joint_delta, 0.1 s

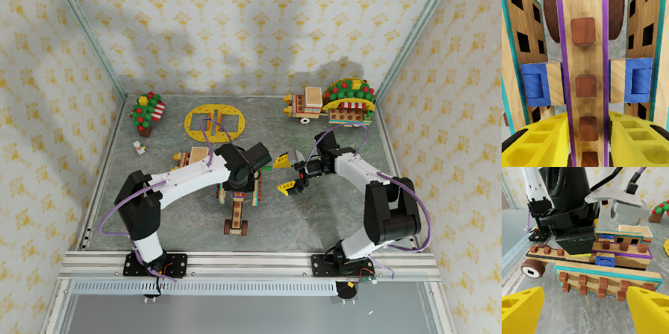R joints 11 89 52 -37 -75 -73, 245 -94 168, -12 96 -25, 99 12 -2, 74. L joints -51 101 83 -64 -11 -50, 232 35 125, 24 0 -97, -6 -100 -2, 31. Camera -165 3 954, 49 -1 -87, 0 -100 1

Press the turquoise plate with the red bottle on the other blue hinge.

R500500500500500500499 L499502476528498500469
